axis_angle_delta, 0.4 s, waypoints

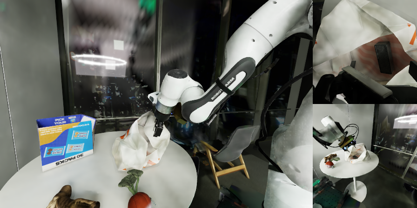R 508 42 205, 55 -20 -81, -59 59 -55, 87. Camera 27 476 436, 74 -66 -14, -66 -75 4

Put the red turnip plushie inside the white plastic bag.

position: -10.3 6.4 -1.2; rotation: 0.47 0.01 -0.88 31.9; gripper: 8.8
